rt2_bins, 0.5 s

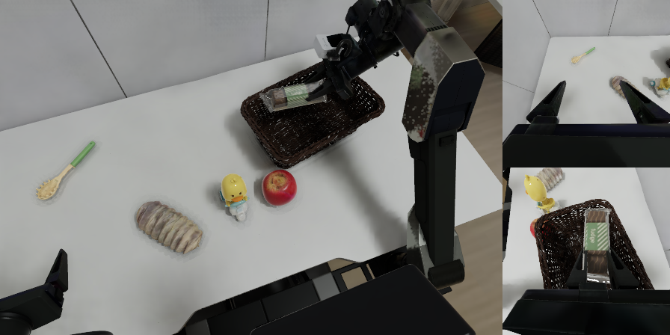R 415 -232 142, 10 78 -62, 99 -13 0, 27. L 209 310 218, 86 -2 -50, -2 -100 0, 91. Camera 41 31 677, 41 -15 -90, -34 -94 0

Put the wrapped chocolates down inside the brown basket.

0 129 129 92 117 128 131 255 128 128 128 128 128 128 0
